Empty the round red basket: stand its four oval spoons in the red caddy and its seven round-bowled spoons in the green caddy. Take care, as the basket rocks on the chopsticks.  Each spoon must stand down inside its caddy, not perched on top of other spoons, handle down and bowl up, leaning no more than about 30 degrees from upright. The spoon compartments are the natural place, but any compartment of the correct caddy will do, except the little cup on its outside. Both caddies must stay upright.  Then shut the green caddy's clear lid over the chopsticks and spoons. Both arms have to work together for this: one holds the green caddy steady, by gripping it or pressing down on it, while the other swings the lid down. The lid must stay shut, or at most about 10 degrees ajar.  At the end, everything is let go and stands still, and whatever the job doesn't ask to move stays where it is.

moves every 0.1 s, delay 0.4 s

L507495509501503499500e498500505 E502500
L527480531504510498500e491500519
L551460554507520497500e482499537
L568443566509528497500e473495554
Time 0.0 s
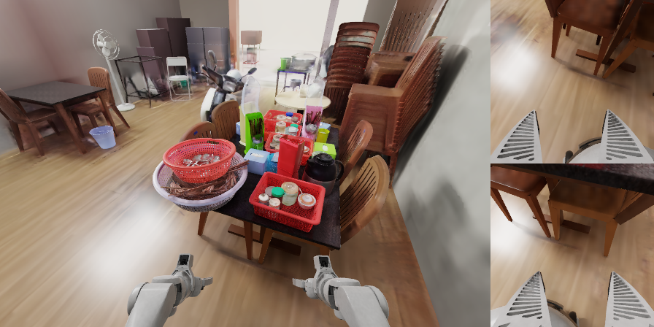C536 R568713343502587549600499498119e554606228 L453714346503587549600497499119e440607230 E500536

L571434562509534499500e467487566
L564436545506537502500e463478572
L544446525503536506500e462468573
L518460508499533510500e462459568
L490473495495528513500e465454560
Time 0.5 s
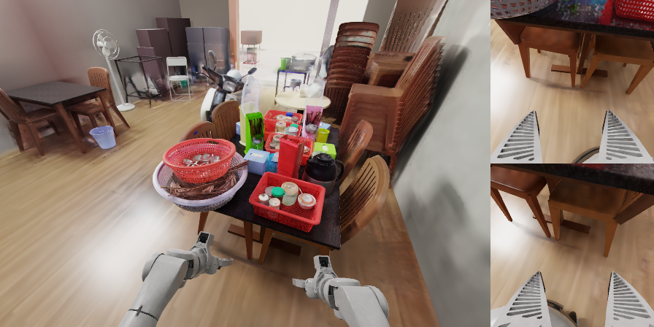C536 R568713343502587549600499498119e554606228 L478698364524582552594493467119e434605245 E500536

L467481490493521514500e468453549
L455487490493514514500e473456536
L456490492494509511500e479464525
L469492497496504507500e487477514
L485495501499501503500e495490506
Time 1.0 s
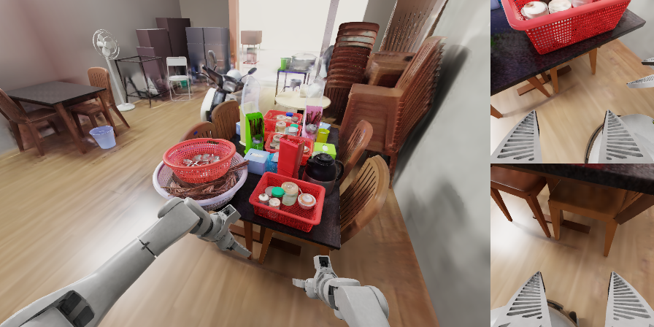C536 R568713343502587549600499498119e554606228 L496680365539588528560498420119e417590275 E500536

L496497500
hold
hold
hold
hold
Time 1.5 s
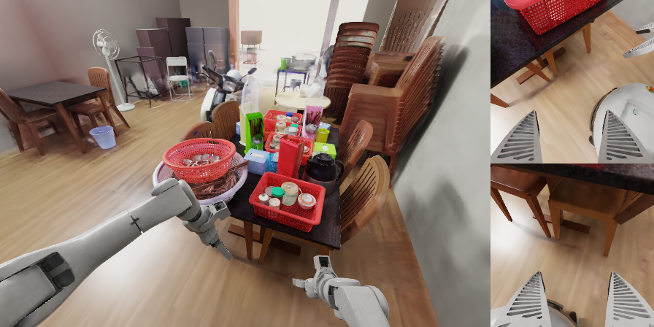C536 R568713343502587549600499498119e554606228 L482677362530594517550499414119e410577285 E500536

hold
L502498502500501500500e501498503
L508492508502504500500e501494508
L517482515505509500500e502488514
L526471523508513499500e502482519
L533461528510517499500e502476523
L537454529512520500500e503470527
L537449528513522501500e503463529
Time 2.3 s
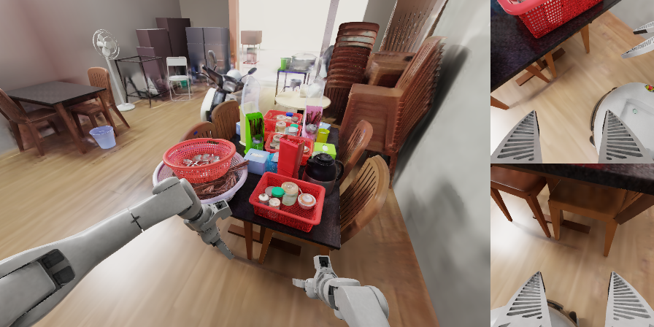C536 R568713343502587549600499498119e554606228 L484676363531594517547501412119e410575287 E500536

L536447524513525502500e502457529
L531446520513526504500e502452527
L524446515513527505500e502447524
L516449509512527507500e500443519
L505453505511526508500e500440515
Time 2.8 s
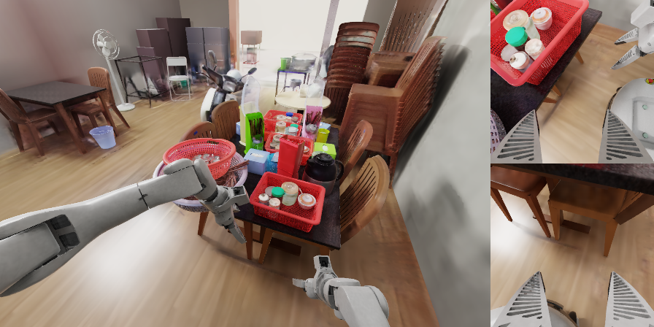C536 R568713343502587549600499498119e554606228 L501658371536591520516516402119e411562298 E500536

L496456501509524509500e499439509
L485459499508523511500e498439504
L477462496507521511500e498440498
L470464494505519511500e496442493
L464466493504516511500e496445488
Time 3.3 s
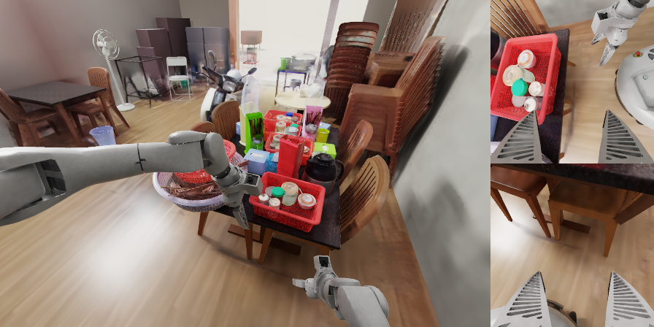C536 R568713343502587549600499498119e554606228 L509639371535592519469530410119e412537307 E500536

L461468492503514510500e495450485
L461469491501512509500e495455482
L463471491501510508500e495461482
L466475490501509507500e495466481
L471478489500507506500e496472483
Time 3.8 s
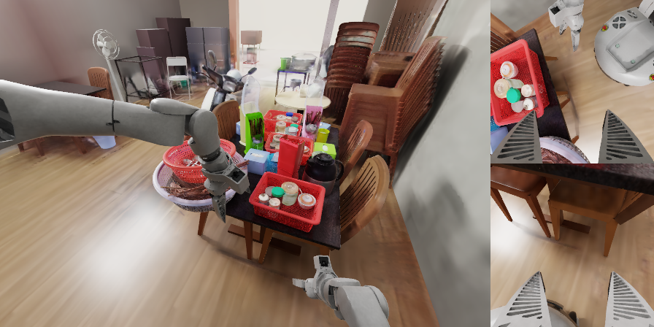C536 R568713343502587549600499498119e554606228 L494627364521597515436525427119e411510306 E500536

L477481492500505504500e497478485
L483486494500504503500e497485488
L490490496500503502500e498491493
L496495498e499496497
L499499499
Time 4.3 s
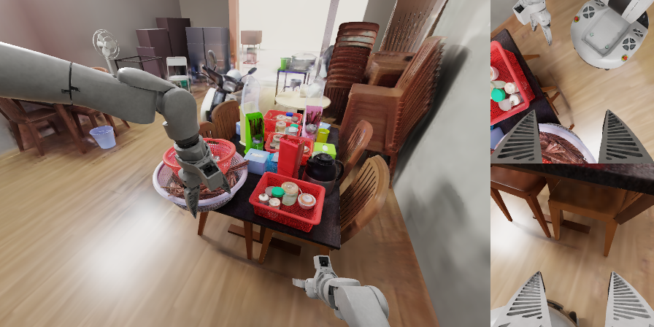C536 R568713343502587549600499498119e554606228 L476618358510599511424515437119e408494298 E500536

hold
hold
hold
hold
hold
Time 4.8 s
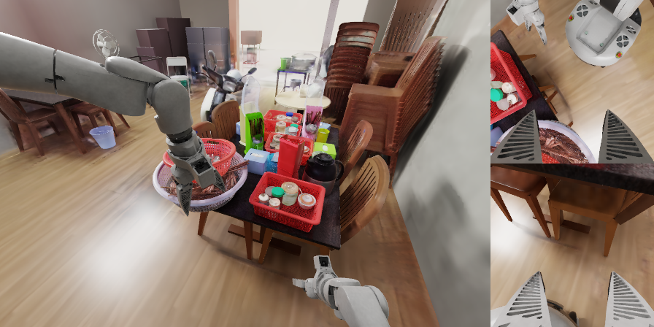C536 R568713343502587549600499498119e554606228 L473614357509599511422514440119e407490295 E500536

hold
R492498505500498502500e503501503
R469493517501492506500e510503511
R438486530502484511500e520505523
R420480533500477515500e531505535
R418474523498472516500e541503546
R430471507494470515500e549497552
R453473487489471513500e555490556
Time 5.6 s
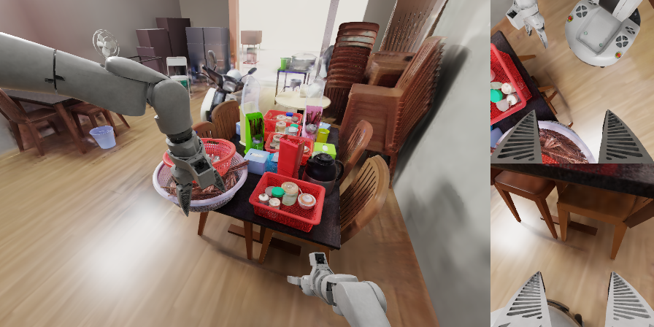C536 R559711347493587549600505505119e558607231 L473615356509599511421513440119e407490295 E500536

R485473474485475511500e558481557
R517472468482480508500e559473554
R542467468480486506500e558466548
R556460475480494504500e554461540
R559456484482500503500e548460531
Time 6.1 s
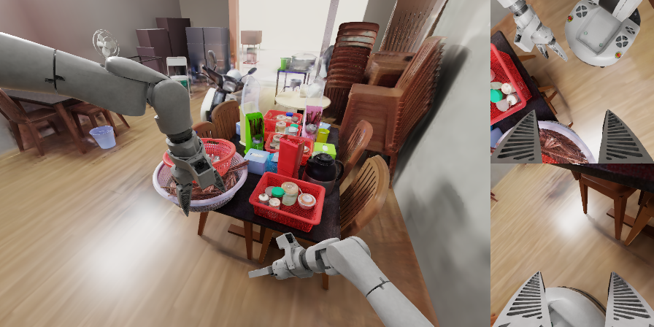C536 R520699346447582523579538548119e578605252 L473615356509599511421513440119e408490295 E500536

R554457492485503503500e539464522
R544463499489505503500e529471515
R528475503494504502500e518481508
R513489503498502500500e508491504
R504496502
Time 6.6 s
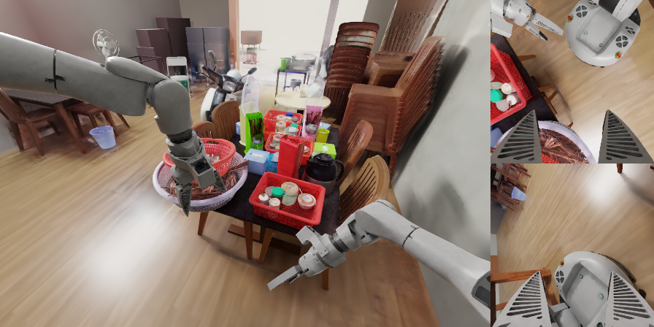C536 R536682328435574485564564542119e603591270 L473615356509599511421513440119e408490295 E500536

hold
hold
hold
hold
R499498502e500499502
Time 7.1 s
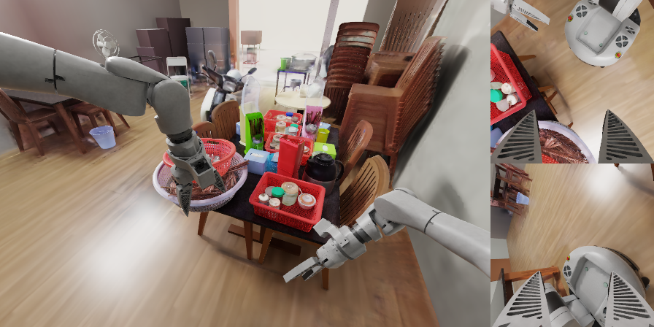C536 R545673328433572482564569534119e610583274 L473615356509599511421513440119e408490295 E500536

R494495506501498500500e499498506
R488490513504496501500e497495511
R480484520507494501500e497492516
R474477526509492501500e496488522
R471471531511490500500e494484528
R468466536512488500500e493479532
R467462537513487499500e492474535
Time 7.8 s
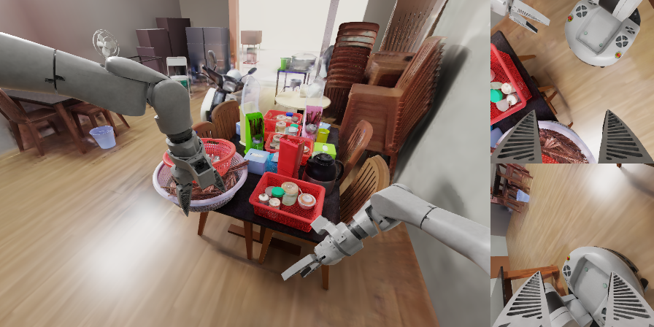C536 R542671330433572481563568538119e609582277 L473615356509599511421513440119e408490295 E500536

R467457539515486498500e493468536
R469454538516486497500e494463535
R473452538517486496500e494458533
R479452536517485495500e495453531
R485453534517486493500e495448529
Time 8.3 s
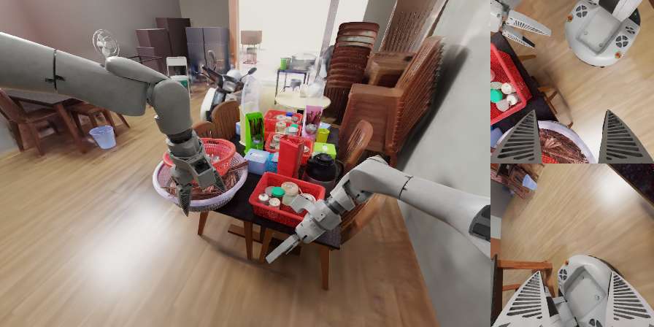C536 R528659342438576481554559560119e607572289 L473615356509599511421513440119e408490295 E500536

R491452535518487492500e496443525
R498452534518488491500e497440520
R506453534517490490500e498438514
R513453534516492490500e498437509
R520453533516494489500e499436503
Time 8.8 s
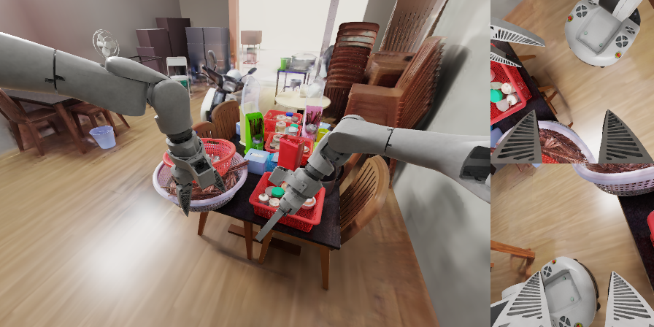C536 R520641355451586487541536584119e604551304 L472615356509599511421513440119e408490295 E500536

R526453533515495489500e500437497
R530453531514497489500e500440492
R532454530514498490500e501444488
R534455527513499491500e502449484
R533457524512501492500e501454483
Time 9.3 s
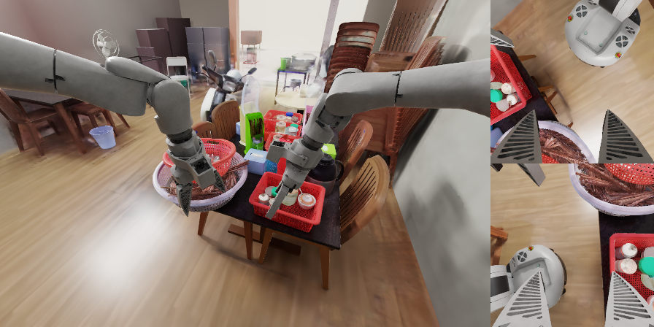C536 R530621368472596505533505594119e604520308 L472615356509599511421513440119e408490295 E500536

R531460521510502493500e501460482
R528464517509502494500e500467483
R523470514507501496500e501473485
R516478510505501497500e500481488
R507485506503500498500e499489493
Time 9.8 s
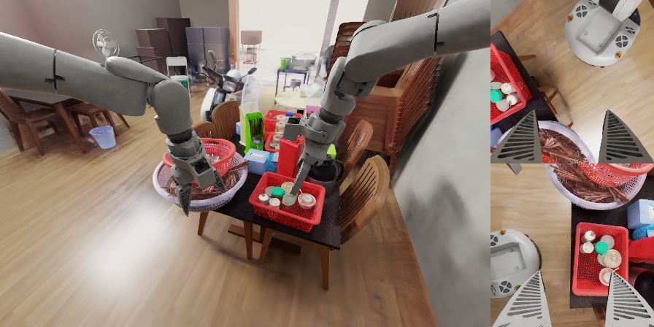C536 R547605378487597521533484593119e605499302 L472615356509599511421513440119e408490295 E500536

R501493502e500495497
hold
hold
hold
hold
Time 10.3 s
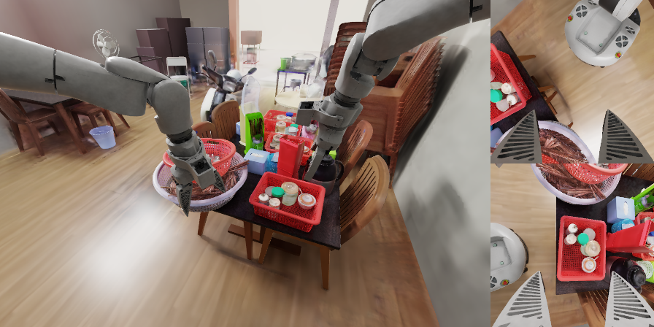C536 R556594383494595530534474591119e605489297 L472615356509599511421513440119e407490295 E500536

B505501500
B510503499
B514505498
B518506498
B520507498
B520508498
B521508497
B521508497
B521508497
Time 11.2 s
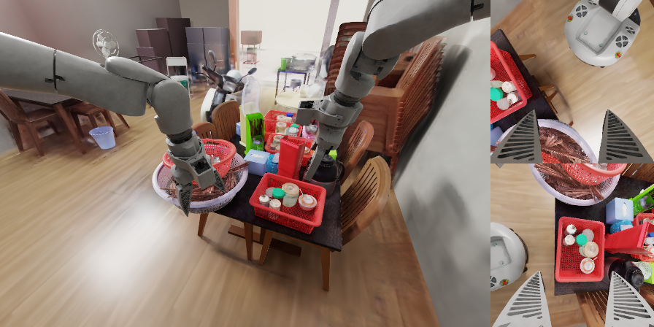C536 R552596382495595530535474590119e600491295 L468617358509599511420513442119e402493298 E500536

B521508497
B521508497
B521508497
B520508497
B520508497
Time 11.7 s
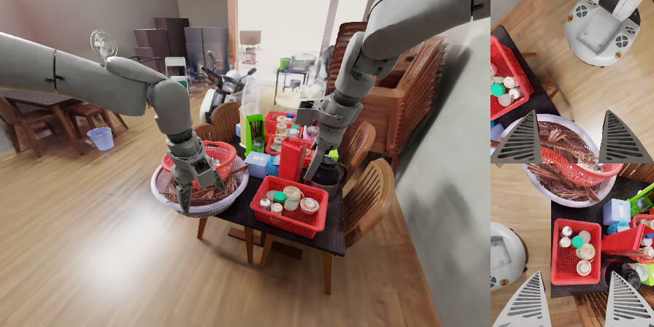C536 R554594381495595530534474590119e602489294 L470615356509599511420513441119e404491295 E500536

B520508497
B521508497
B521508497
B521508497
B521508497
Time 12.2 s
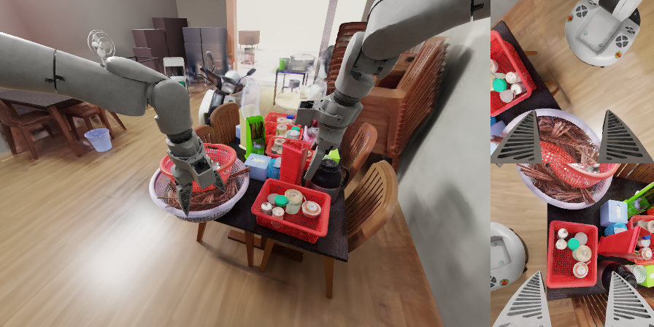C535 R557591381494595530534474590119e605486294 L473612355509599511421513441119e408488295 E500536

B521508497
B521508497
B521508497
B521508497
B521508497
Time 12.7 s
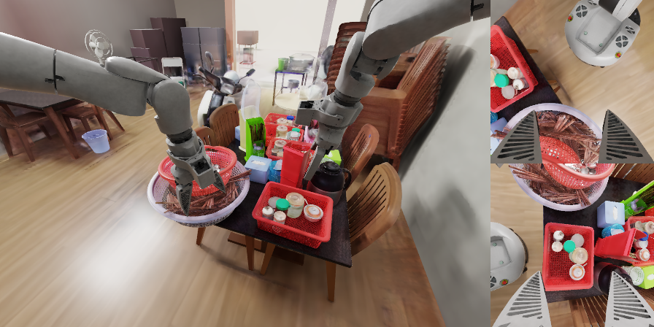C536 R552595384494595530534474590119e601489297 L469616358509599511421513441119e403492298 E500536

B520508497
B520508497
B520508497
B521508497
B521508497
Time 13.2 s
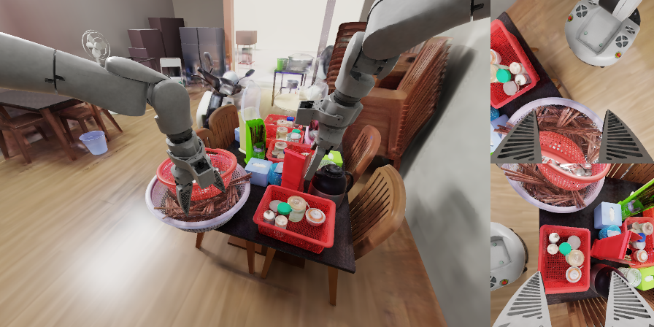C535 R552598384494595530534474590119e601492297 L468619358509599511421513440119e403494297 E500536

B521508497
B521508497
B521508497
B521508497
B521508497
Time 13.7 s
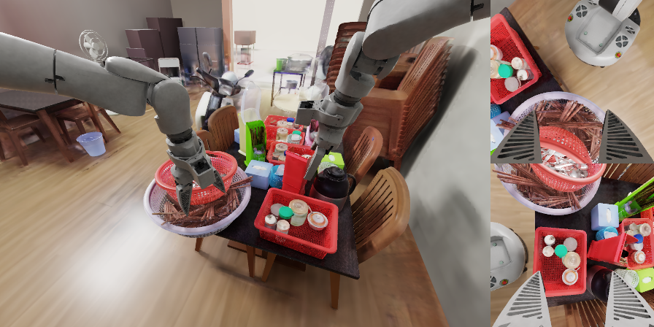C536 R555595382495595530534474590119e603489295 L471616356509599511420513441119e406492296 E500536

B520508497
B520508497
B520508497
B521508497
B521508497
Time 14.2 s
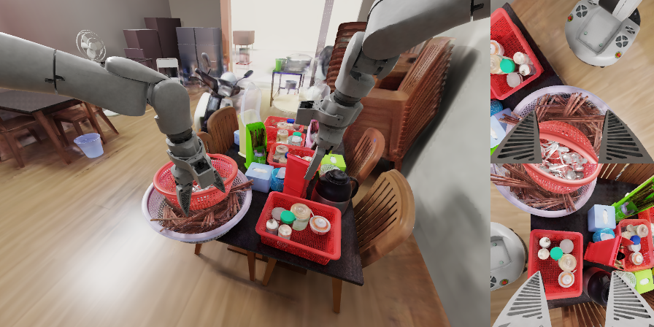C536 R555594382494595530534474590119e603489295 L471615356509599511421513441119e406491296 E500536

B521508497
B521508497
B521508497
B521508497
B521508497
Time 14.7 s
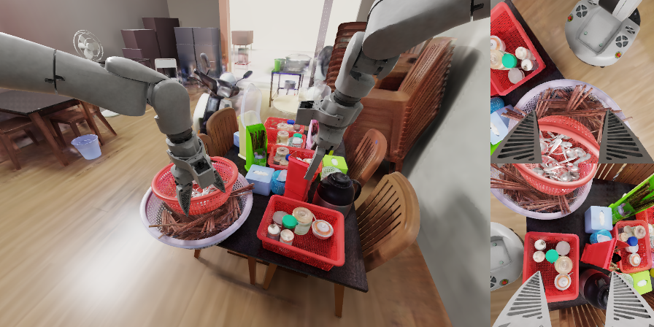C536 R552598384495595530535474590119e600492297 L468618359509599511420513441119e402494299 E500536

B520508497
B520508497
B520508497
B520508497
B521508497
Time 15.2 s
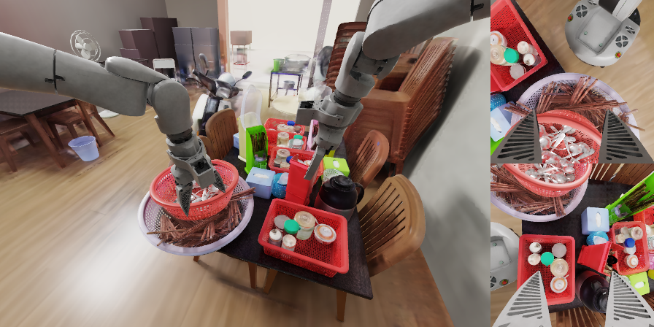C536 R554594384494595530534474590119e602489297 L470615358509599511421513441119e405491298 E500536

B521508497
B521508497
B521508497
B521508497
B521508497
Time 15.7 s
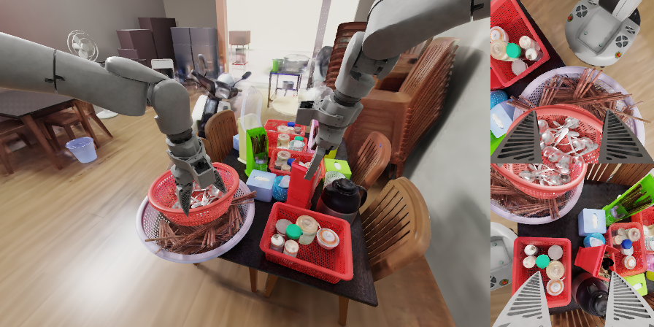C536 R555593384494595530534474590119e604488297 L472614358509599511421513440119e407490297 E500536

B521508497
B521508497
B520508497
B520508497
B520508497
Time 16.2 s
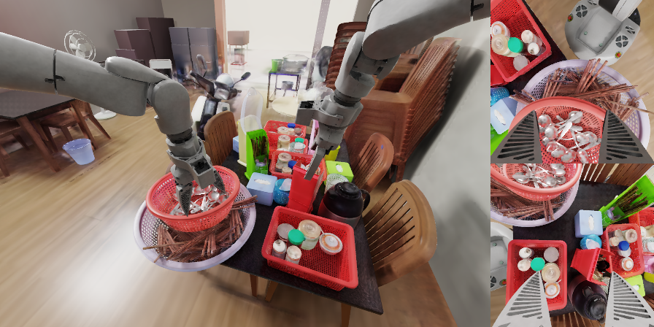C536 R555596382495595530534474590119e603490296 L471616357509599511420513441119e405492297 E500536

B520508496
B521508497
B521508497
B521508497
B521508497
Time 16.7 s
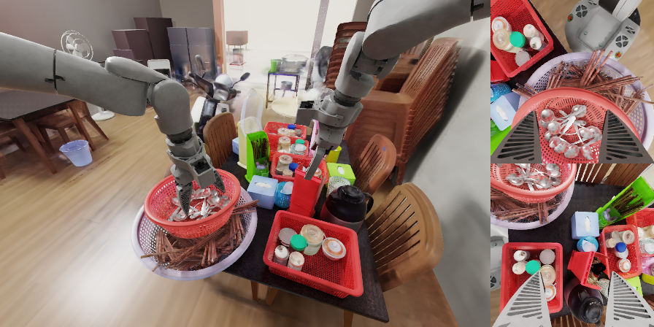C536 R556594382494595530534474590119e605489296 L473615356509599511421513441119e407491296 E500536

B521508497
B521508497
B521508497
B520508497
B520508497
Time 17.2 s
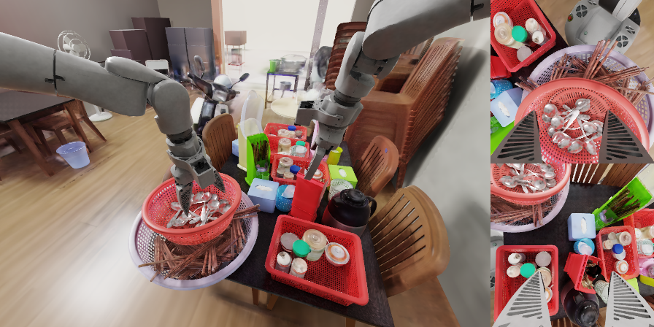C535 R556594385494595530533474591119e605489298 L472615358509599511421513440119e407491297 E500536

B520508497
B520508497
B521508497
B521508497
B521508497
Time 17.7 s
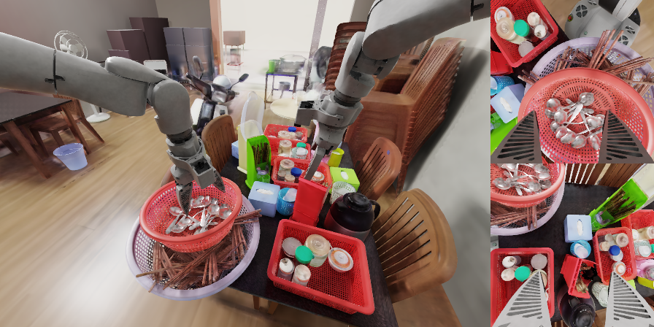C536 R556593381495595530534474590119e604488295 L472614356509599511420513441119e406490296 E500536

B521508497
B521508497
B521508497
B520508497
B520508497
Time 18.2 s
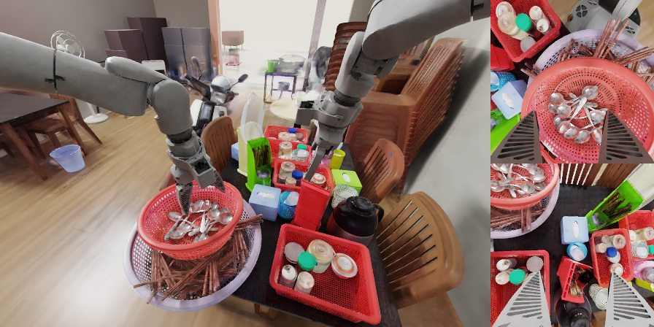C536 R554592381494595530534474590119e603486295 L471613356509599511421513441119e405488295 E500536

B520508497
B520508497
B521509497
B521509497
B521509496
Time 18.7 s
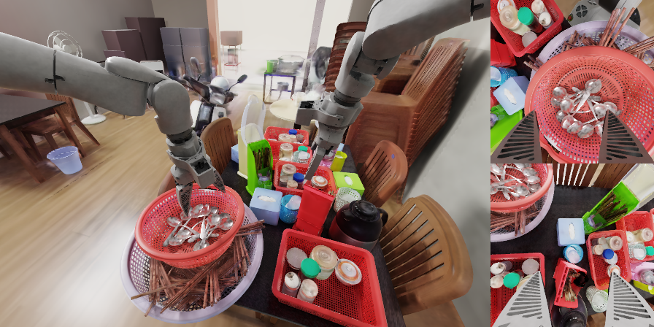C536 R555595381495595530535474590119e602490294 L471616357509599511420513442119e405492297 E500536

B521508496
B521508497
B521508497
B520508497
B520508497
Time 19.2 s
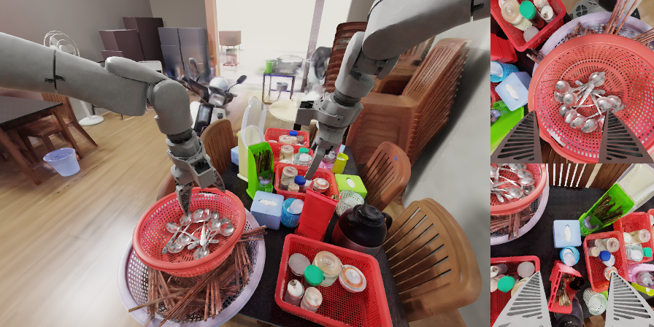C536 R556594381494595530534474590119e605489295 L472615356509599511421513440119e407491295 E500536

B520508497
B520508497
B516507498
B511505498
B507504499
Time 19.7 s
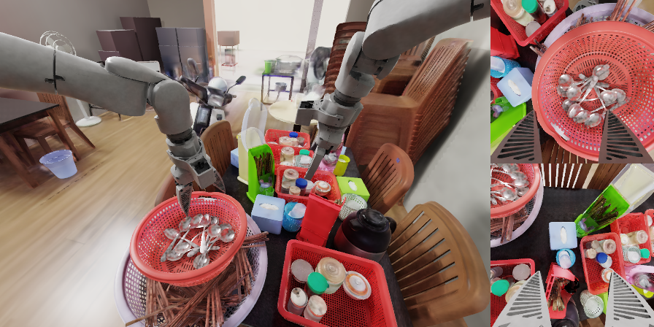C535 R554594384494595530534474590119e603488297 L471615358509599511421513440119e405491297 E500536

hold
hold
hold
hold
L498505497500503500460
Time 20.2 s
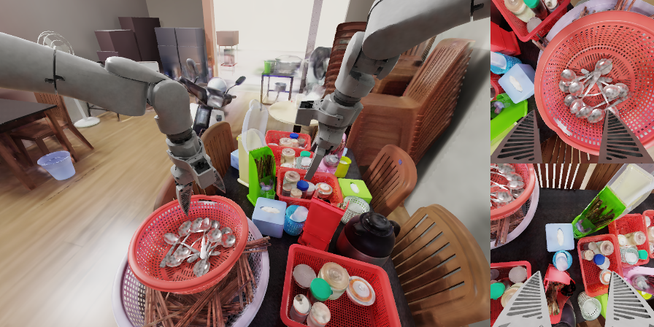C536 R554593383495595530534474590119e602487296 L470614358509599511420513441119e404490297 E500536

L496510494499507499460
L496513492499509499460
L495513493499509499460
L497509496500505499460
L497509496500505499480
L496510493499508499500e500501501
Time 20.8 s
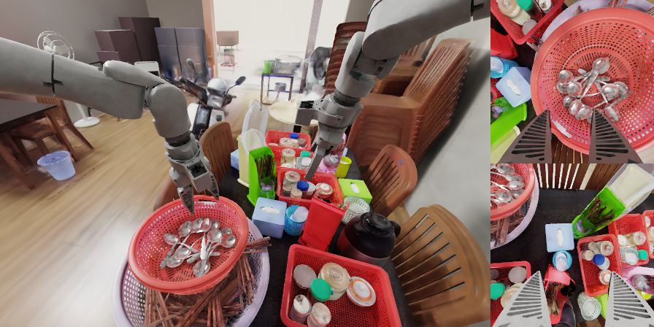C536 R554593383495595530534474590119e602487296 L469616356509599510417513446070e403491297 E500536

L495512491499510499500e500501501
L496510495500510500500
L497511495500509500500
L497512494499508499500
L497512494499507499500
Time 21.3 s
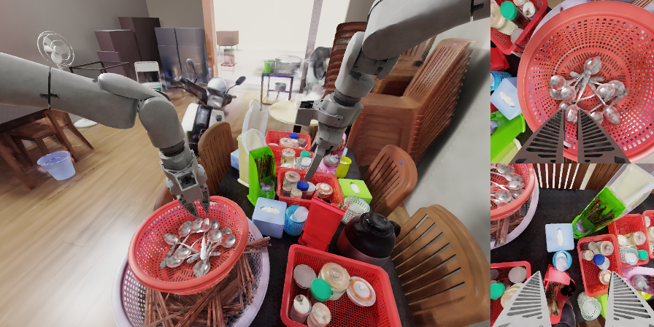C536 R554593383495595530534474590119e602487296 L466621353512599507411514457022e402493297 E500536

L497511495499506499500
L497510495499506500500
L498508496500504500500
L499508496500504500500
L501508496499504499500
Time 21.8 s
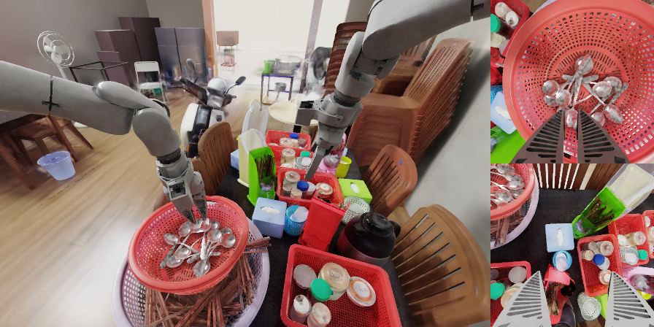C536 R554593383495595530534474590119e602487296 L464627350513599505405514471022e402495298 E500536

L500508497499503499500
L500507499500503500500
L500507498500503500500
L500506498
L500505498499502500500
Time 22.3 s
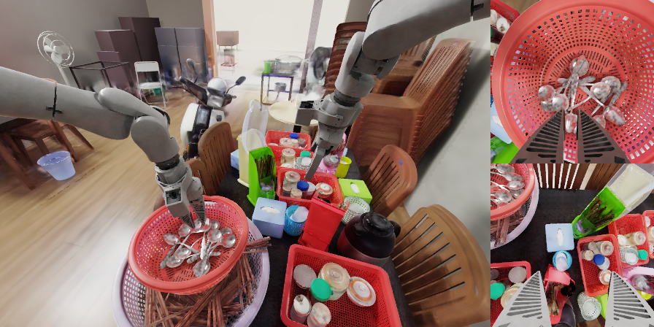C536 R554593383495595530534474590119e602487296 L464630349514599504404514477022e402496299 E500536

L500505499499503500500
L501505499
L501504499
L501503500500502499500
L501503500
